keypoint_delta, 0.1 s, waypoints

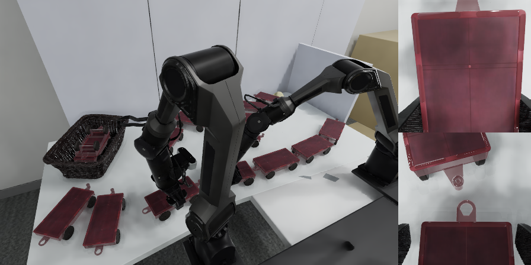R 45 525 485, -55 81 -19, -30 3 95, 93. L -79 526 412, 13 99 9, 56 0 -83, 75. Camera 569, 0 58 81, 100 0 0

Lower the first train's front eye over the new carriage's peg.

R502508502498501507504502499 L500500500493500509507501488
